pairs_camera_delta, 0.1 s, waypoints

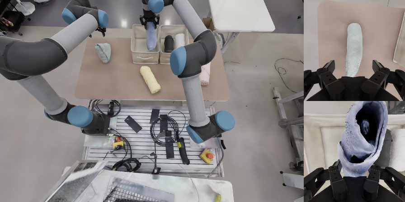R -9 -542 1030, 8 35 93, 100 0 -9, 56. L -388 -464 996, -1 35 94, 100 -7 4, 85. Camera 1000, 1 -35 -94

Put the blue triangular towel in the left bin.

R: position x=+0 y=+9 z=+23 rotation rx=+0.1 ry=-0.1 rz=+0.0 grip=-39 | L: position x=+0 y=+0 z=+0 rotation rx=-0.3 ry=+0.1 rz=+0.1 grip=+1
